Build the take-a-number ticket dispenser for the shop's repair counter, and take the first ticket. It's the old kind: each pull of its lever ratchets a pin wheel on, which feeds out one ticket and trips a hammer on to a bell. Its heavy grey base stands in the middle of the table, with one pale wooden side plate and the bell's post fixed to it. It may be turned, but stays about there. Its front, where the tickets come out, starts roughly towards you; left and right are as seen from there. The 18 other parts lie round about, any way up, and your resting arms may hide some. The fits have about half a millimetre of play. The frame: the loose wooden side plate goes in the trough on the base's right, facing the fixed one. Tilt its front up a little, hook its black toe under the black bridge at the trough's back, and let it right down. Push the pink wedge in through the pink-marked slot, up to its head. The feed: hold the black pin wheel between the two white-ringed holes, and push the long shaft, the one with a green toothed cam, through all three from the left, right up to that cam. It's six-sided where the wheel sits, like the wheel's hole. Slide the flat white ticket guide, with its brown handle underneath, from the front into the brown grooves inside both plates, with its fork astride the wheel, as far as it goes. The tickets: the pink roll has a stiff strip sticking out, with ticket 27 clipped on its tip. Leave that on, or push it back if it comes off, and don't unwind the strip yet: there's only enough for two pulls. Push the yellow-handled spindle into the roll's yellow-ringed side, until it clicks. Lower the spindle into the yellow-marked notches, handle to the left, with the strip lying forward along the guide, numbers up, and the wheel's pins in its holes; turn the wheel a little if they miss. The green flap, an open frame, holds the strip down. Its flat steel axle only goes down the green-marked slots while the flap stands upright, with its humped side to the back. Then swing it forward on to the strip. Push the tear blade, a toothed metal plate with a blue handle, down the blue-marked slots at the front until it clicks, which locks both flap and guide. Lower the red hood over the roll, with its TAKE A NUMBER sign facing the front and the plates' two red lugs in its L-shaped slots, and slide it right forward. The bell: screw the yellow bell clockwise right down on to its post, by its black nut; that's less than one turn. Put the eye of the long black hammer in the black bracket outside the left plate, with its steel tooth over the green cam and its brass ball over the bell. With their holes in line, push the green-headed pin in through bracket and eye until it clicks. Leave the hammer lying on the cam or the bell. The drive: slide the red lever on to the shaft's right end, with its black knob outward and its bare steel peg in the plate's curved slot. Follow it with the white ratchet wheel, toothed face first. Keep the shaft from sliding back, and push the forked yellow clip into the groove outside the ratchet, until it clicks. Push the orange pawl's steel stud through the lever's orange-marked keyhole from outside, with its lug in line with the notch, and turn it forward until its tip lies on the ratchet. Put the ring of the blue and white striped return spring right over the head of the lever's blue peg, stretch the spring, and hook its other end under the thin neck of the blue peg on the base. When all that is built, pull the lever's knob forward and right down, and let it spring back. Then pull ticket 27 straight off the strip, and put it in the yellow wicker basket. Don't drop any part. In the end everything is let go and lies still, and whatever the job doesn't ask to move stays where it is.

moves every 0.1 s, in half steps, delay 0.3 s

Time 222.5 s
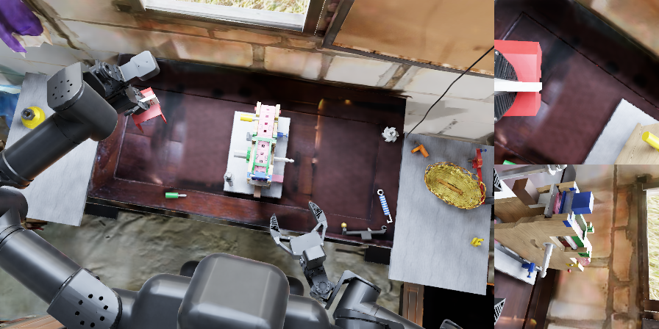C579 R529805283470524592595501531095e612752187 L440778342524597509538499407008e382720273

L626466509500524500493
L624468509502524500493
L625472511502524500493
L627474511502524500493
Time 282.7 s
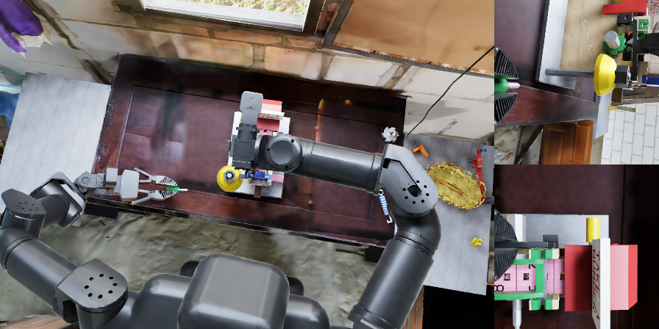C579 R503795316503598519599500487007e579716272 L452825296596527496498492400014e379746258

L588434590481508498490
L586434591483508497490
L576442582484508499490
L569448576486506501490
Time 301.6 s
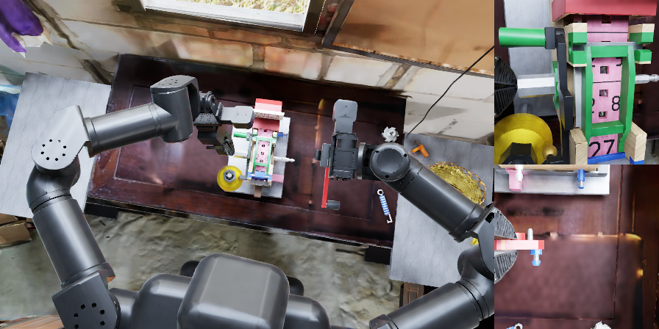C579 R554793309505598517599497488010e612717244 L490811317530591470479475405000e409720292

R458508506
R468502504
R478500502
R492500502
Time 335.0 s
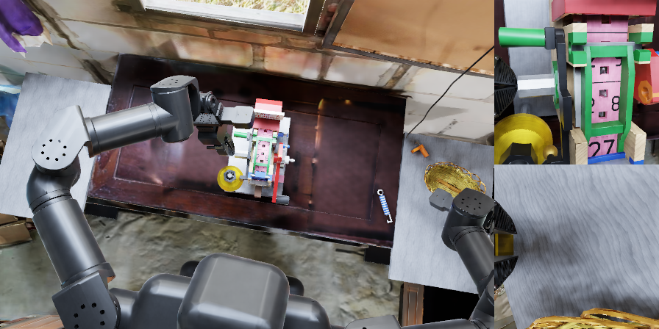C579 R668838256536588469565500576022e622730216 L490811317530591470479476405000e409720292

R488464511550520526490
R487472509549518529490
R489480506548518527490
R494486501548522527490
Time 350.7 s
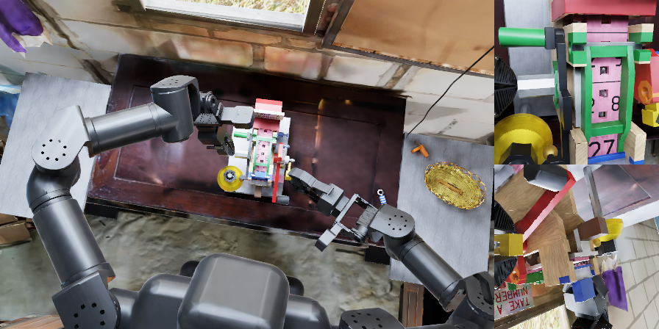C579 R531806302421513559503403526022e616747212 L490811317530591470479476405000e409720292

R501500504
R501502506
R500502508
R501502506
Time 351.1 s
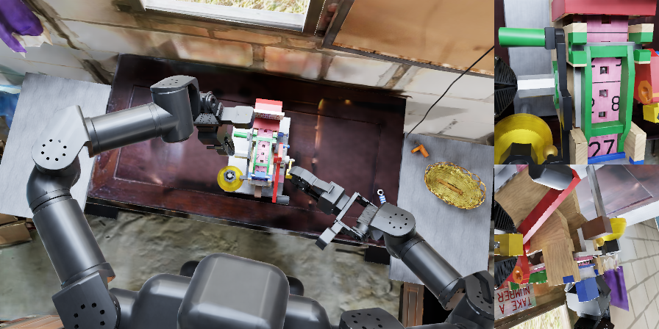C579 R531806303421513560503403526022e616747212 L490811317530591470479476405000e409720292

hold
hold
hold
hold
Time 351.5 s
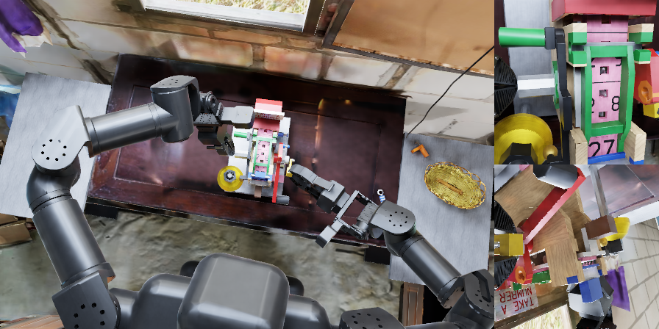C579 R532807304421513560503403526022e616748213 L490811317530591470479476405000e409720292

R498500500
R496500503500500502490
R496500503
R498502502
R501502506
R502502510
R502502508
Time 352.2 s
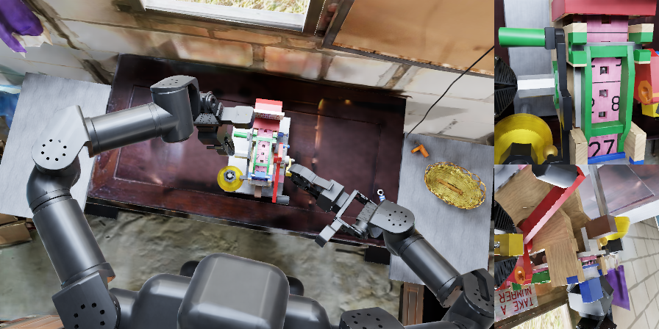C579 R531807305421513559504403526022e615748214 L490811317530591470479476405000e409720292

R500502508
R500502510
R502500508
R502500510
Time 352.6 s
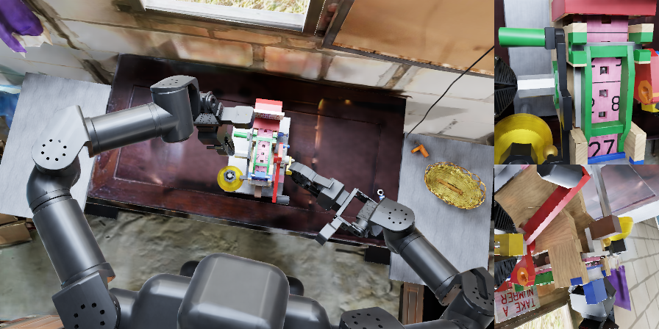C579 R531808306421513559504403526022e615749215 L490811317530591470479476405000e409720292

R502502512
R502502512
R499500506
hold
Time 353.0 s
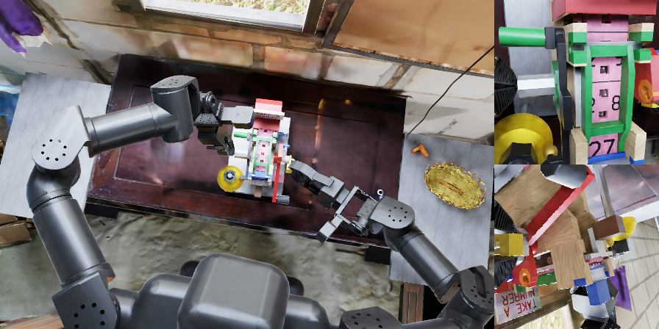C579 R532808307420513559504403526022e614750215 L490811317530591470479475405000e409720292

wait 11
R500498502500502500522
R500498502500502500522
R500500502500500500519
R502502498500498500509
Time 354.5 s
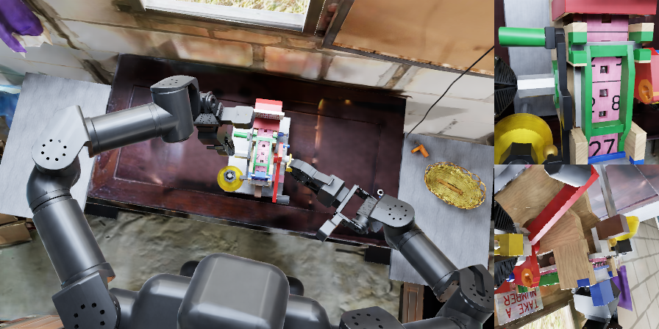C579 R532808308421513559504403526022e614750216 L490811317530591470479475405000e409720292

hold
hold
hold
hold
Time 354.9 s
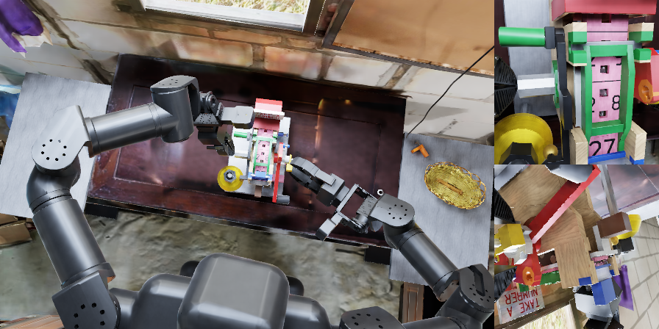C579 R532808309421512560504403526043e614750216 L490811317530591470479475405000e409720292

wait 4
R507500493 L488492502
R516500487 L478484502
R528498478 L473472499502486489500
R533496473 L473466497502470479500
R550502475500496490500 L473460489501456467500
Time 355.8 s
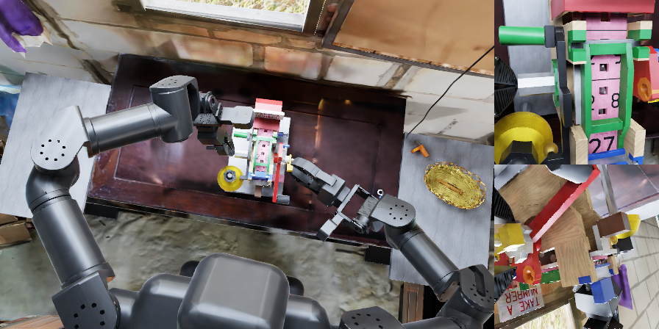C579 R533807308420512559504403525043e615749216 L490810317530590470479476405000e407719291

R563506479500490482500 L480458482504450458500
R590514502500478461500 L479456478504448458500
R608522521501470447500 L481456475502448459500
R620516539506468440500 L481456475501450457500e415516383
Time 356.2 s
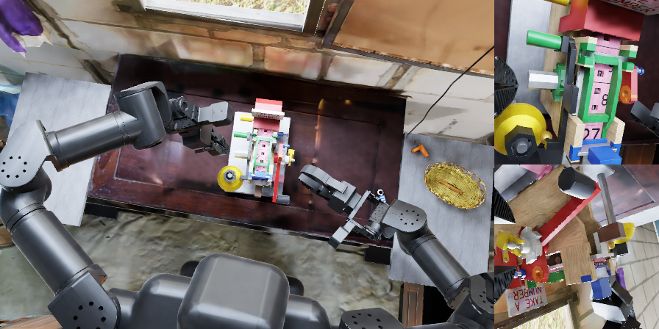C579 R542808302419517556497403525043e617744214 L486800316557581485501481402000e389720278

R618516537504468440500 L476460474501448457500e429508382
R614514538504468442500 L478464472500448459500
R614514538504468442500 L479466470500450459500
R609514535504466442500e479482568 L479466470499450457500
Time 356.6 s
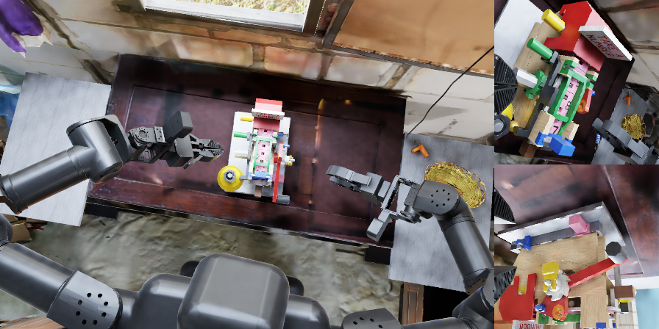C579 R562814304420547538458412521043e619738220 L484790314579561510527480406000e373723260

R609514533503466444500e478482564 L479468468497450458500
R605512534503466446500 L479470468497450458500
R606516531502466442500 L481468467499450457500
R605520525502464440500 L485474466498454460500
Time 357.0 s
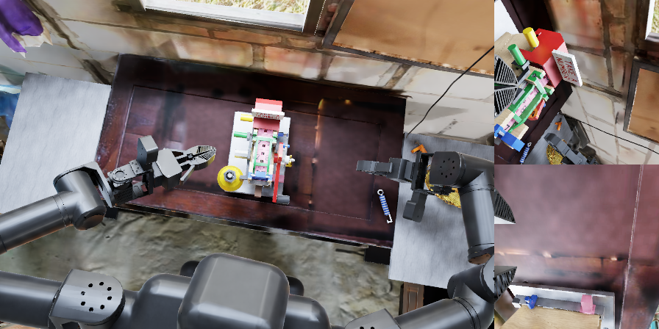C579 R589819310443580519418442501043e615733234 L480777311583529547555468423000e365723243

R605520525502464442500 L489476466496458462500
R597520523501466447500 L490482473497464468500
R590520518500468451500 L491486477498468472500
R577518515499474457500 L492490483500476480500
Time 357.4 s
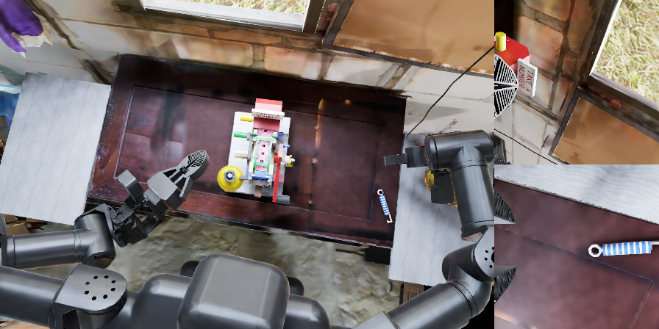C579 R609823315474596511405476480043e612730243 L477768307569506572566453441000e366729243

R566516513501478463500 L497492486499482484500e524556499
R551512512500482471500 L496496493500488490500e515540493
R542512508499484476500 L499500494501492494500
R526508507501490484500 L499506496
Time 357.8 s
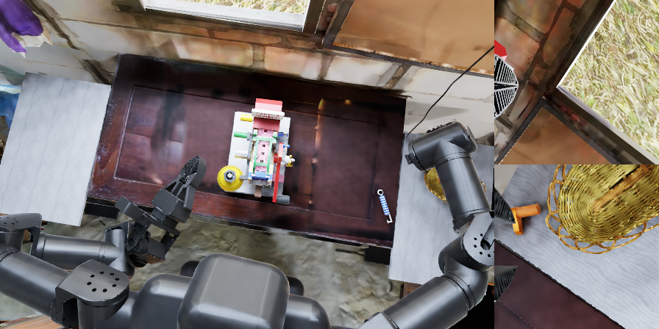C579 R628826319505599510408509461043e609729247 L475763304552494585567440456000e373743249

R515506505500494492500 L502506498
R507504503 L500506498
L500504498
L500504498
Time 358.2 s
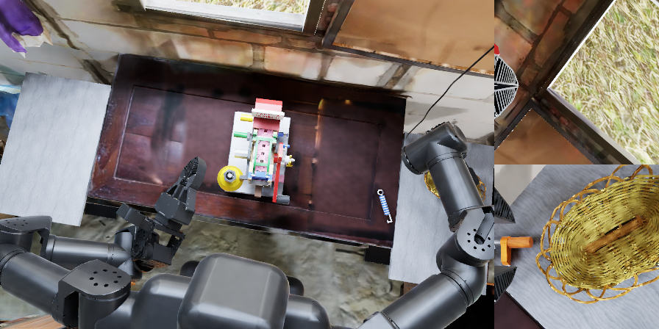C579 R636828320519598511415522453043e608730248 L475762303547491588566437459000e375748249

L500504498
L500504498
L500506498
L500504498
L500504498
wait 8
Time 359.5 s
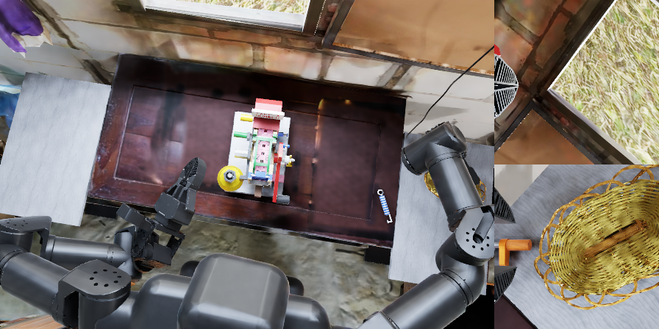C579 R636828321520597511415523452043e608730248 L475763303547492588566437459000e375748248

R502512500500500498496
R504526501
R507536503
R511538502500502498500
R510534500
R511532502
R511524502
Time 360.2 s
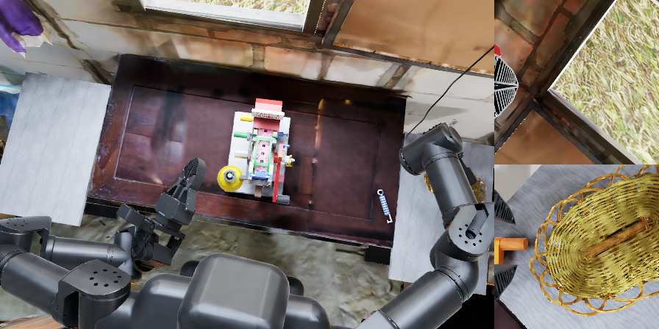C579 R637834321521597511416523452040e605733250 L475763303547492588566438459000e375748248

R508520498
R506512499
R504510499
R502504502
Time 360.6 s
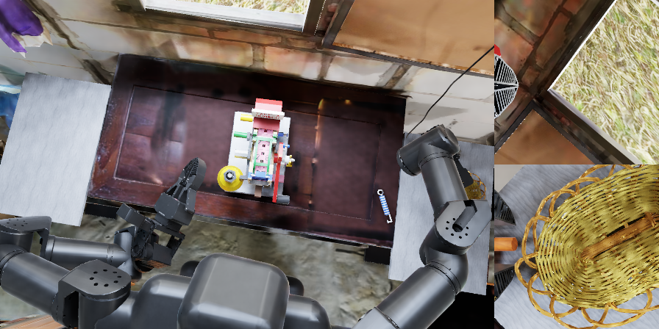C579 R638839322521597511415524452040e602736252 L475763303547492588566438459000e375748248

hold
hold
hold
R500500500500500498461
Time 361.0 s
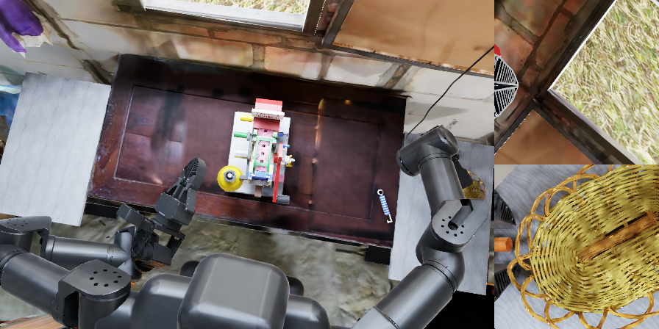C579 R639841322521597511415524452040e601738253 L475763303547492588566438459000e375748248

R500500500500500498461
R500500500500500500471
R500498500500500500488
R500498500500500500487
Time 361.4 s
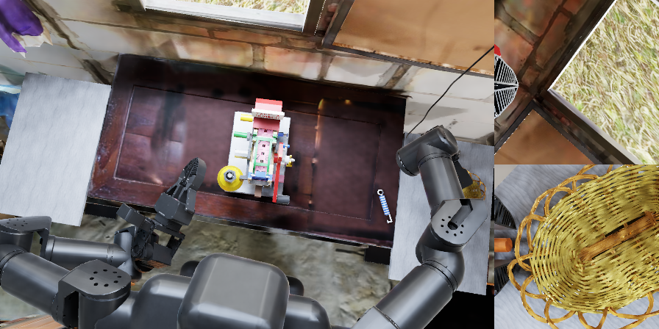C579 R639841322522597511415524452022e600738253 L475763303547492588566438459000e375748248

R502500500500500500487
hold
hold
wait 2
R500488500 L506500511500500500530
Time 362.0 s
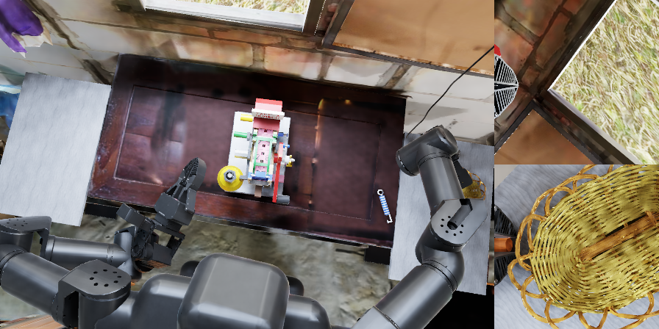C579 R639841322521597510415524452014e601737253 L475763303547492588566438459000e375748249

R500478500 L513498522500500500530
R500454502 L519492533500500500526
R500440502 L520490537502500498510
R486422501505496503490 L516488527
R471414496505492505490 L512492518
R441404492510488508490 L506494509
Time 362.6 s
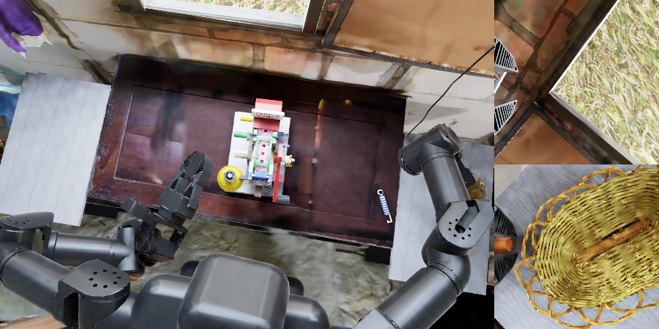C579 R639836321522597510415524452014e604734251 L477764307547493588567438460029e376748250

R412400491513482512490 L503496505
R398402492513478516490 L501496504
R395404495515478515490 L500496502
R392410493515480513490 L502496502
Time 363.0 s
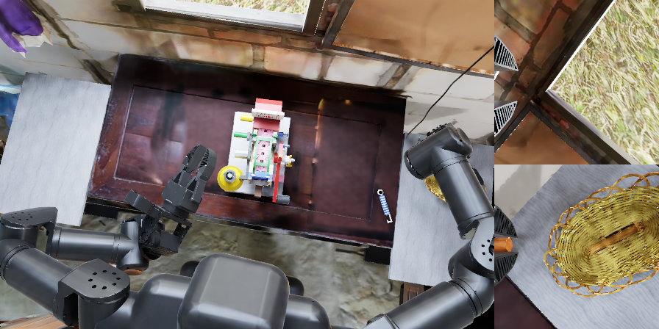C579 R631819319517597515417522448014e613724242 L479763310547492588566437459030e377749252

R391412494515480513490 L502496502
R387416497515478515490 L502496502
R387420497515478515490 L500496502
R385426497515478513490 L500496502
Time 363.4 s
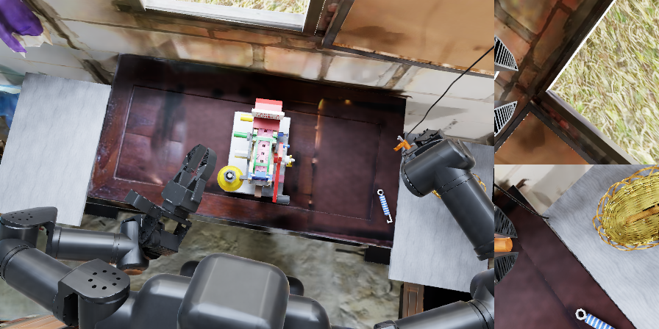C579 R610801316504597525423519439014e619717232 L479763310547492588566437459030e377749252

R383428497515478513490 L500496502
R382432500515478515490 L500496502
R380436500515478515490
R376442503517478515490
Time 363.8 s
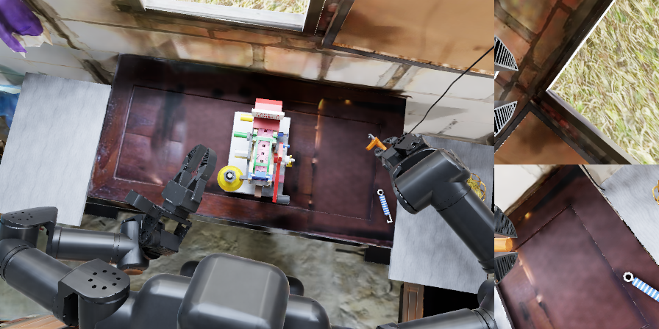C579 R587787315489594533431517430014e621714228 L479763310547492588566437459030e378749252

R372446504517476515490
R372454504515476515490
R368460505513478516490
R368466505513478516490
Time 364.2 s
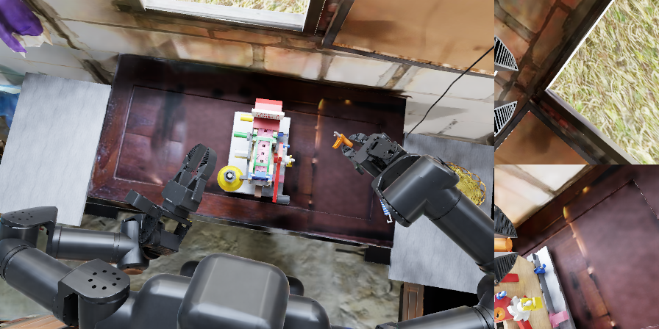C579 R562775315474588540441518422014e620713230 L479763311547492588566437459030e378749252

R366470505515478515490
R367478507513478516490
R364482505513476516490
R373488510513480514490
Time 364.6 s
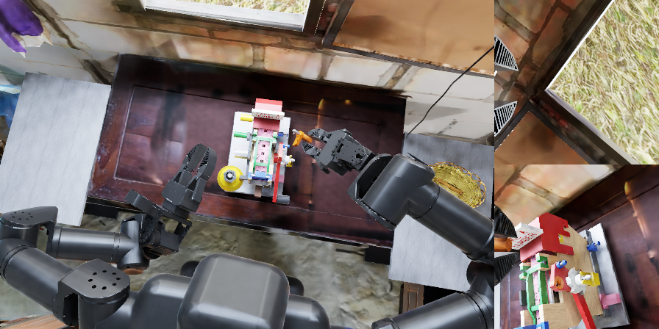C579 R536768316458580544451521415015e616715238 L479763311547492588566437459030e378749252

R382494510511482514490e454540554
R398504511509484513490e456542546
R410508508506486511490
R432510508506490507490
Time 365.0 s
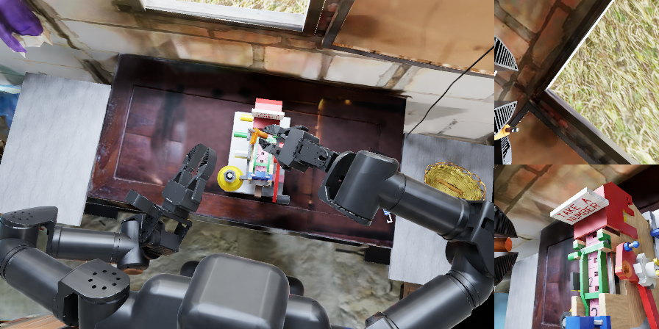C579 R506764318442569543463525410015e608720250 L479763311547492588566437459030e378749252

R446516505503492505490
R466512505503496504490
R478510502
R493504504
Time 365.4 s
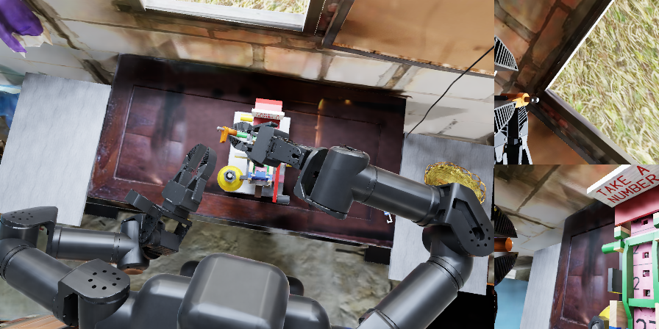C579 R492766320435564542469527409015e601725257 L479763311547492588566437459030e378749252

hold
hold
hold
L507498513500498502500
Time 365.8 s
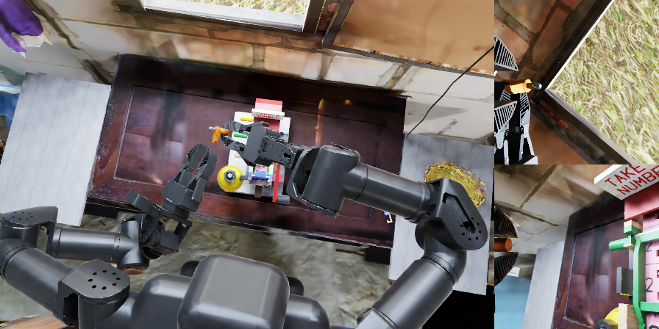C579 R489767321434563541469528409015e599727259 L479763311547492588566437459030e378749253

L513496524
L517492533500498502500
L517494535
L517492533
L517496531
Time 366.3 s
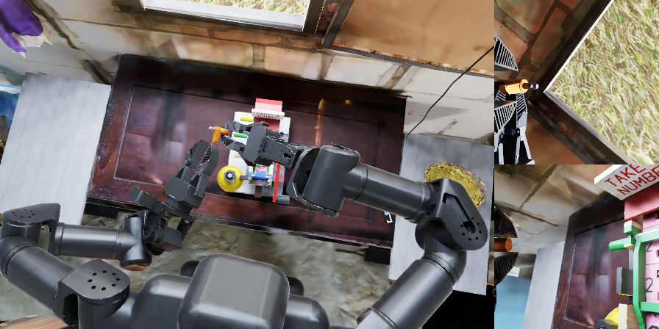C579 R489767321434563541469528409015e599727258 L481762315546493589567438460030e379750255

L513496524
L512496520
L509498513
L506498509
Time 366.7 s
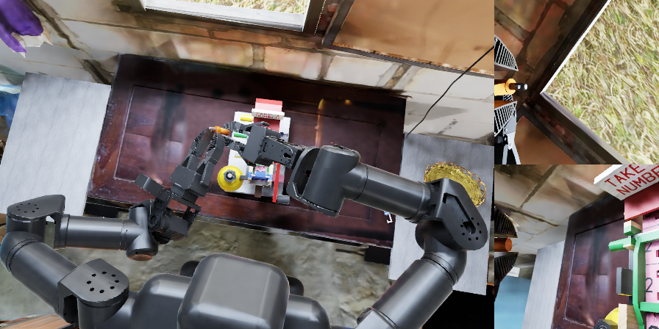C579 R489767321434563541469528409015e599727258 L483761320545493589568438461030e381750258

L503502504
Le496502493
hold
L498504498
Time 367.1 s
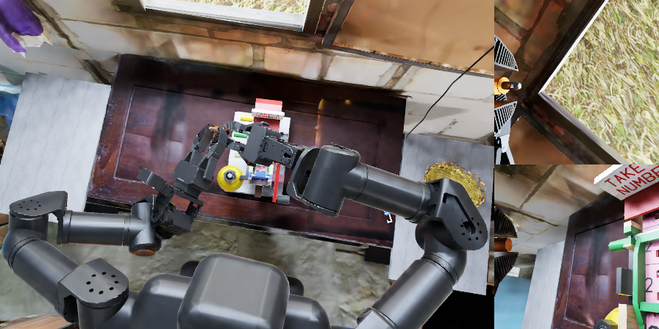C579 R489767321434563541469528409015e599727258 L485761323545493589568438461030e383751259

hold
hold
hold
hold
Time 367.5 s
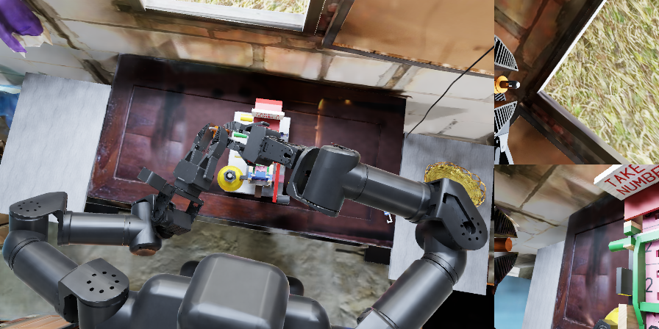C579 R489767321434563541469528409015e599727258 L485761323545492589567438460030e382751259

L500502500500500502470
L500502500500500502470
L500500500500500502479
L500500500500500500485
L500500500500500500485
L500500500500500500485
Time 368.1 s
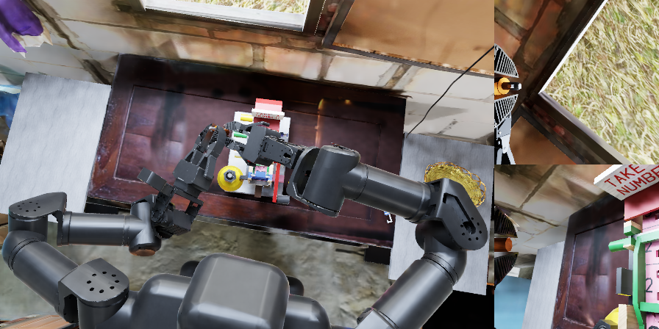C579 R489767321434563541469528409015e599727258 L485761323546493589568438460017e382751258

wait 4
R500500500500498500522
R500500500500498500522
R500500500500500500519
R500500498500500500508
hold
hold
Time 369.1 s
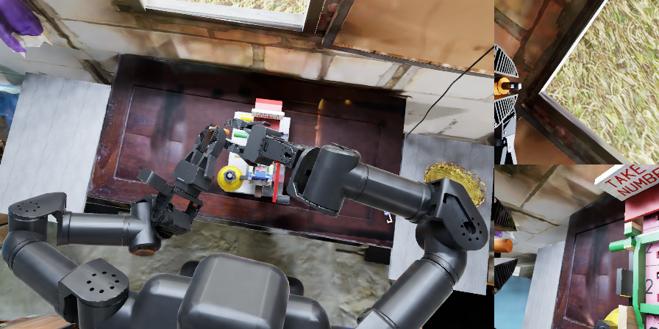C579 R489767321434563541470528409033e599727258 L485761323546493589568438460017e382751258

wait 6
R505494497
R513488493
R520480490
R522474487
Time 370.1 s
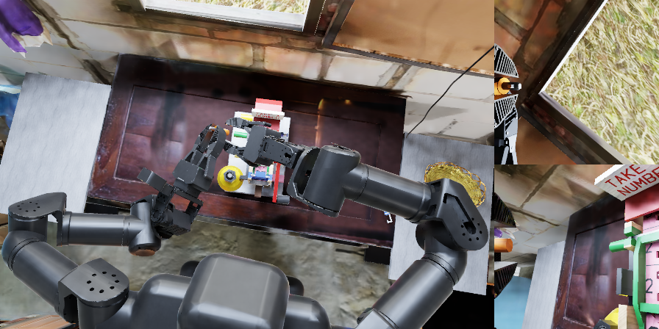C579 R489767320434563541470528409035e599726258 L485761323546493589568438460017e382751258

R533464481 L500500500499500494490
R542456477498502502500 L500500500498502488490
R536470486468518515500 L502504498493504475490
R522488496440534527500 L500506498489504466490
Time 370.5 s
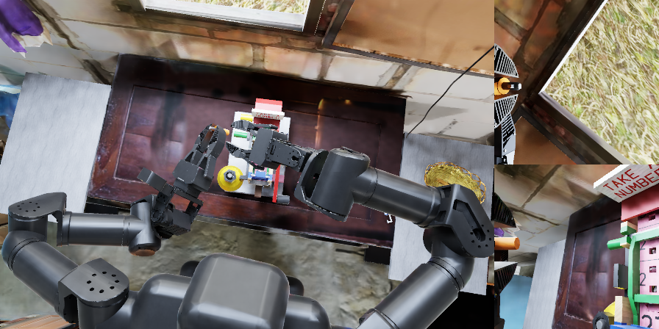C579 R493764317434563540470527408035e602725256 L485761323545493589567438460017e382751258

R516496509429542531500 L501508496488506460490
R517500511427542531500 L501508496487506458490
R517502511427542531500 L501510496488504464490
R518504511427542531500 L503508495490504469490e510526480
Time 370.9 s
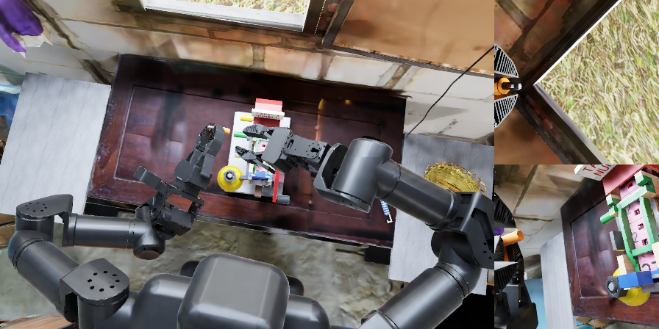C579 R499759313431565531455495411035e605723253 L484760323546487588552424462017e385755258

R518508509427542531500 L501506496491504475490e503522477
R520512508424542530500e503534487 L499504496492502479490
R520514506424542530500e506538480 L501500496495502487490
R518512507425542532500 L503500495498502492490
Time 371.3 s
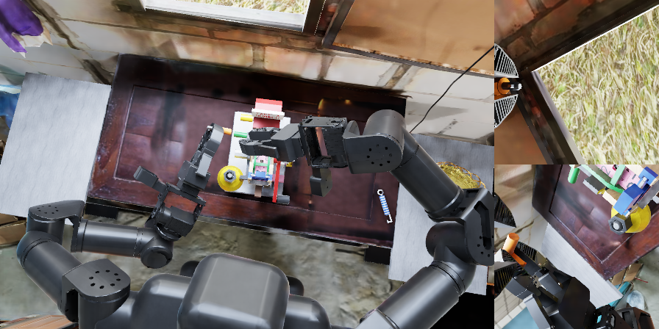C579 R501758313422560517441436450035e604728252 L485761323545482588529410467017e388760257

R517514503424540530500
R516518501424540530500 Le496508482
R516516499424540530500 Le496510480
R515516495424538530500
